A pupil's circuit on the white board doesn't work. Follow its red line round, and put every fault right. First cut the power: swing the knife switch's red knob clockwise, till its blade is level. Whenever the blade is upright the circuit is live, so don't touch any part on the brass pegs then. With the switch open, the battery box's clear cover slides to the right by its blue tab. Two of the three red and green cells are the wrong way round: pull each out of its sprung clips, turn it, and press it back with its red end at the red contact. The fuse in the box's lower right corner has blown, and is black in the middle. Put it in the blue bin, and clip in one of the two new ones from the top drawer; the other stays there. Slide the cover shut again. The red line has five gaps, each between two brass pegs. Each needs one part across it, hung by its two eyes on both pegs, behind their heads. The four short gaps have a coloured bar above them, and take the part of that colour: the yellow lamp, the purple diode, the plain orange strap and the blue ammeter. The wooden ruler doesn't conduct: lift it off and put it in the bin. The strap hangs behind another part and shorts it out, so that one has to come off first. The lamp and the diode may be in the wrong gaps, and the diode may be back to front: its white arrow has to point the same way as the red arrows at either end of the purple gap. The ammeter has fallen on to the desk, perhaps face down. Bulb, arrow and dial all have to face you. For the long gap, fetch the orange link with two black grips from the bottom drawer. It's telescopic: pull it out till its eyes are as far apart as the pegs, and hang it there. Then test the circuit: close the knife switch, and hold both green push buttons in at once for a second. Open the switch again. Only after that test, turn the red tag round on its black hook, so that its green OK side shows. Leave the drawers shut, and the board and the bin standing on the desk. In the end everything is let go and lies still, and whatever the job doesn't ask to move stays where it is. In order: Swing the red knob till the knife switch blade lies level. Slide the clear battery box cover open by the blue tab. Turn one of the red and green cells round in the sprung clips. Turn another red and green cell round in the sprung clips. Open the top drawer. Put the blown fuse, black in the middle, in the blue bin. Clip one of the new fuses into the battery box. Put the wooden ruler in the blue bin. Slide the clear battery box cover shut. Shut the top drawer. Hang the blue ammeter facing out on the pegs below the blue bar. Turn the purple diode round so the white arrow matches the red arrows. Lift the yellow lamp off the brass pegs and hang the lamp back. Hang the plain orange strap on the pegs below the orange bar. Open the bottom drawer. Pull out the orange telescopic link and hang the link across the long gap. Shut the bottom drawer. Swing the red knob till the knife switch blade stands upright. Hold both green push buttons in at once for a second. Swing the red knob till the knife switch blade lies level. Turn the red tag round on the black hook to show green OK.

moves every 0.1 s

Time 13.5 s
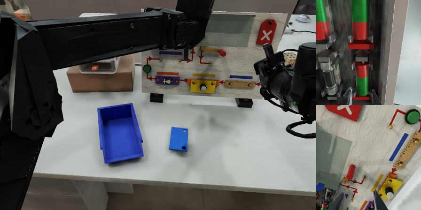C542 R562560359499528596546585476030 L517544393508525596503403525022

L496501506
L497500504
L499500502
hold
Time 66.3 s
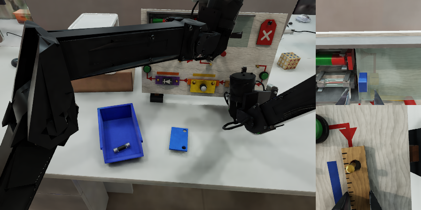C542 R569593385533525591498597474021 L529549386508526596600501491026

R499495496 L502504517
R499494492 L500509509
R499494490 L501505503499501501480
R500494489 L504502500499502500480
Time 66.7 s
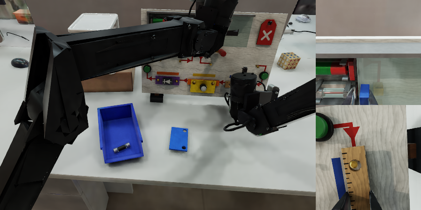C542 R568592383533526591498596473021 L528551390508527596600501492013

R500492479 L488502501499501500490
R498489469 L472503503
R499489475 L474503502
R500492488 L472503502
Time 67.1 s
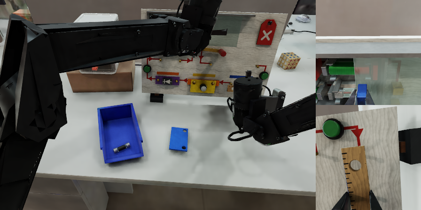C542 R567590374532526591499596473021 L520551391508527596600501491010

R502496497 L466503503
R501497499 L473503501
R501497499 L473503501
R501496499 L468503503
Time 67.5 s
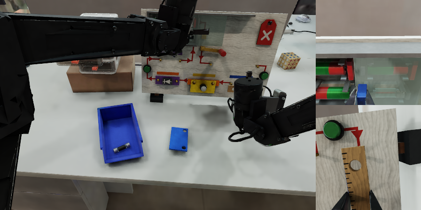C542 R567590374533526591499596473021 L508551392508527596600501491010

R501496499 L473503502
R500497499 L477503501500501501491
L479503501
L480503501
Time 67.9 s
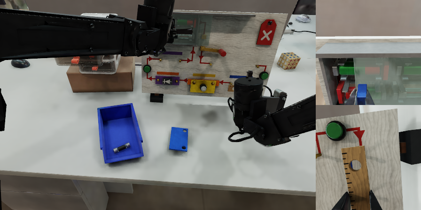C542 R567589374533525591498597474021 L499551392508526596600501491010

L484503501
L488503501
L490503501
L492503501
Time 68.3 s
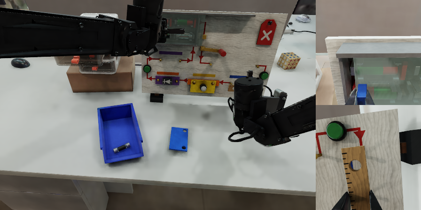C542 R567589374533525591498597474021 L495551393508526596600501491010

L492503501
L492503501
L491503501
L493503501
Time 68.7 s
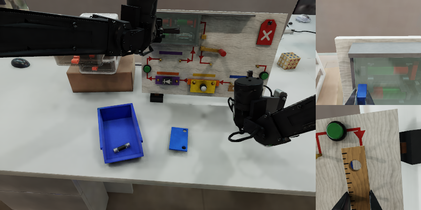C542 R567589374533525591498597474021 L492551393508526596600501491010

L496503501
L498503501
L499503501
L499503501
L499503501
L499503501
L498503501
L499503501
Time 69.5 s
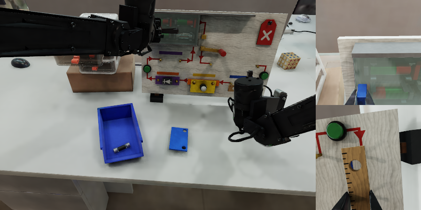C542 R567589374533525591498597474021 L491551393508526596600501491010

L499503501
L499502500
L499502500499500500514
L499502500499500500511
L499502500499500500508
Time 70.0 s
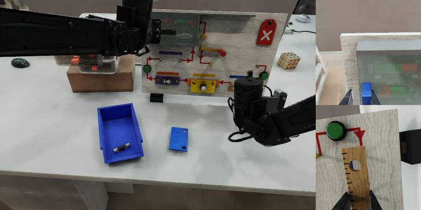C542 R567589374533525591498597474022 L490552393509528596600501490020

L503498499
L502498499
L501498500
L496496486501500500514
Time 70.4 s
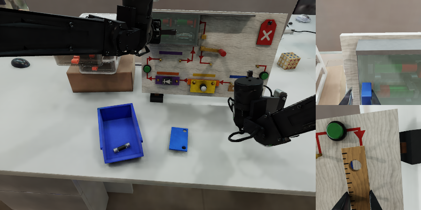C542 R567589374533525591498597474022 L490553393509528596600502491023

L490495472500499500514
L487490467501499499508
R487500497496497499490 L482488469
R474499493493494498490 L476493471500499499500
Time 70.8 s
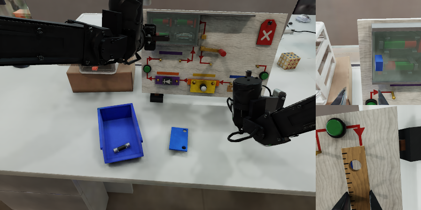C542 R565589373532527591499596472022 L484551381508529595600502491034

R466500491491492498490 L474495472
R467502490490493497490 L473496473499499499500
R467503490489493497490 L473499473
R467502490489493497490 L473501473498500500500
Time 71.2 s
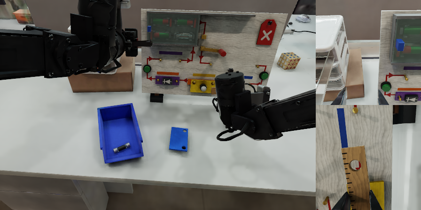C542 R551588370523536590505592462022 L473550371506530595600502493034

R468502490489493497490 L472503475
R468503489489492497490 L472506477498500500500
R467503489489492497490 L471509479
R466503489489492497490 L471512482498500500500
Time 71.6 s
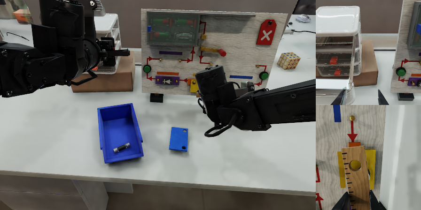C542 R538587368516546587511587452022 L461553362505532595600501495034

R466503489489492497490 L470515485
R467507489489492496490 L470516487498500501500
R468507488488492496490 L471516490
R467506488488492496490 L471515493500501500500
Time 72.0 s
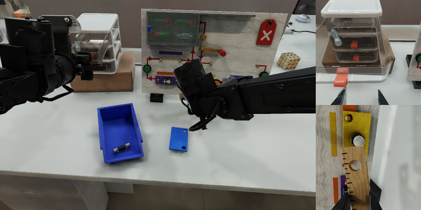C542 R525587365508556583519581444022 L448560358503535593600502497034

R468506488489492497490 L472516495499501500500
R481507492491481478490 L482508509
R494507495494470459490 L493502521
R501505498496462448490 L500498530
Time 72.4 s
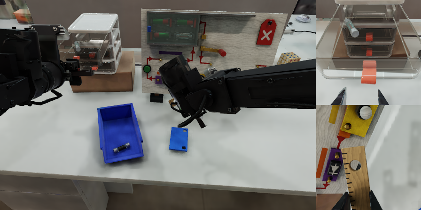C542 R517587363505561579556564447022 L441565362502538592600502497034

R501504500497460446490 L502494533503502500500
R486503496496469464490 L501493534503501500500
R471502492493479483490 L501493534
R462503487491485494490 L501493533
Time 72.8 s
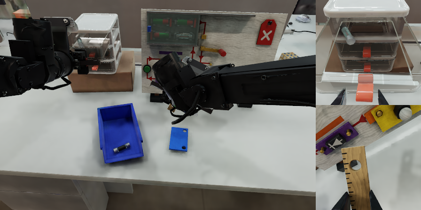C542 R509586362501564577589534470022 L442565374502538593600502497034

R462504486490487497490 L501493534
R463505486490488497490 L501493534503501500500
R463505487490488497490 L501493534503501500500
R464505486490488497490 L501492531503501500500
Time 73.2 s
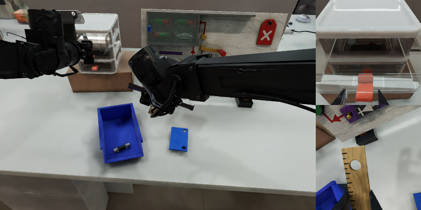C542 R494586359491572569593531481022 L442565386502537593600502497034

R464505485490488497490 L501492529
R465504485490488497490 L501493527
R464504485490488497490 L501495522
R465505485490488497490 L501497516
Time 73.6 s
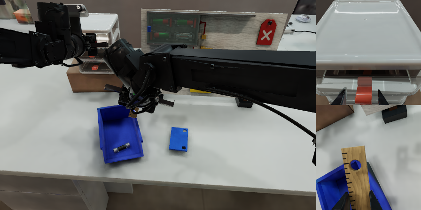C542 R479586355482578559595529491022 L443564396502536593600502498034

R465506485490488497490 L501497514
R470517486491489497490 L501497509
R475528487492490497490 L501497504
R486536491494494497490 L502497501
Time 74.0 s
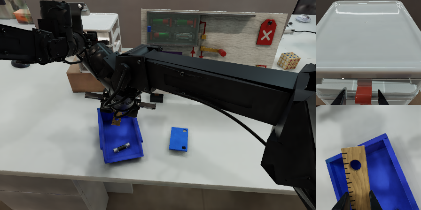C542 R467592352477584549596526500022 L443564398502536593600502498034

R494537495496497498490 L502497501
R498522499 L502497501
R498520501 L502498493
R498520501 L501498486
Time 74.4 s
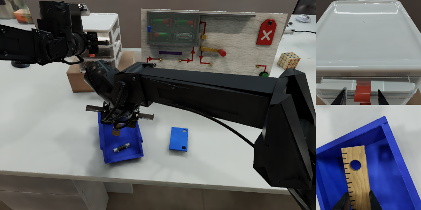C542 R466600351477585548597526501022 L443564398503536593600502497034

R500522500 L500498482
R500516500 L499497487
R499508500 L499498489
R499504500 L499500489
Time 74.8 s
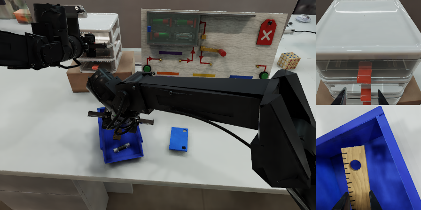C542 R466605351477585548597526501022 L442564392503536593600502496034

R500504500 L499499489
R500504499 L500498490
R500504499 L500498490
R500504499 L500499490
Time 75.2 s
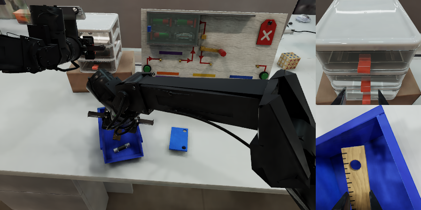C542 R466606351477585548597526501022 L442564389503536593600501496034

R501503500 L499500491
L499500494
L499499497
L499499498
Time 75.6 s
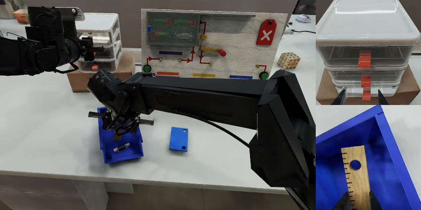C542 R466606351477585547597526501022 L442564388503536593600501496034

L500499498
L500499498
L499499498
L499499499
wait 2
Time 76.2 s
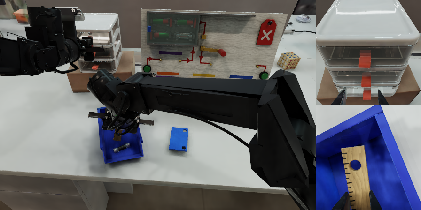C542 R466606351477585547597526501022 L442564387503535593600502496034

hold
hold
R500500500500500500514
R500500500500500500508
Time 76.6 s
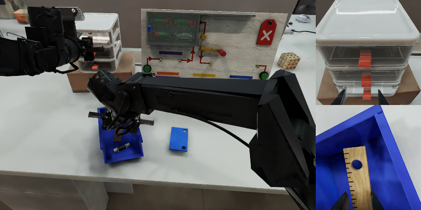C542 R466606351477585547597526501028 L442564387503535593600502496034

hold
hold
hold
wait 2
R500485499
